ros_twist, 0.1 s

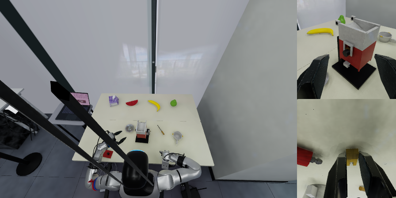R 202 -180 13, 33 -7 -94, 18 98 -1, 15. L 290 154 190, 63 -77 -11, -78 -63 1, 60. Camera -76 -66 1005, 67 3 -74, 1 -100 -3

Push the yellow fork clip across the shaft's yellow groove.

right_twist: {linear: {x: -0.002, y: 0.003, z: 0.093}, angular: {x: 0.00, y: 0.00, z: -0.02}}
right_gripper: {position: 0.000}
left_twist: {linear: {x: 0.000, y: 0.000, z: 0.000}, angular: {x: 0.00, y: 0.00, z: 0.00}}
left_gripper: {position: 0.060}
